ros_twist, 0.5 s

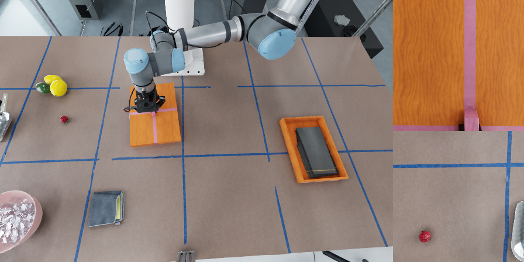R 438 -711 219, -5 12 -99, -2 -99 -12, 88. L 387 -142 74, 0 0 -100, 9 -100 0, 15. Camera 848 4 825, -42 6 -91, 5 100 4

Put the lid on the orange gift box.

right_twist: {linear: {x: 0.000, y: 0.000, z: 0.000}, angular: {x: 0.00, y: 0.00, z: 0.00}}
right_gripper: {position: 0.088}
left_twist: {linear: {x: 0.060, y: 0.235, z: 0.071}, angular: {x: 0.00, y: -0.01, z: -0.02}}
left_gripper: {position: 0.000}
